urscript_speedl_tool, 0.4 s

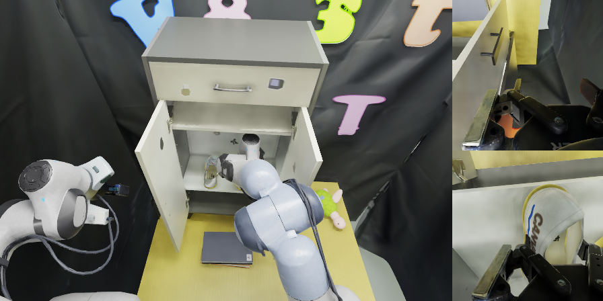R 86 989 776, -4 97 22, -99 -7 13, 66. L -388 701 480, 3 88 48, -100 0 5, 87. Camera 1354, 0 72 70, 100 0 0

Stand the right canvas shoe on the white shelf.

speedl(in_tool([-0.023, 0.000, 0.020, 0.00, 0.10, 0.00]), a=5) # right
rq_move(178) # right
speedl(in_tool([0.000, 0.000, 0.000, 0.00, 0.00, 0.00]), a=5) # left
rq_move(2) # left
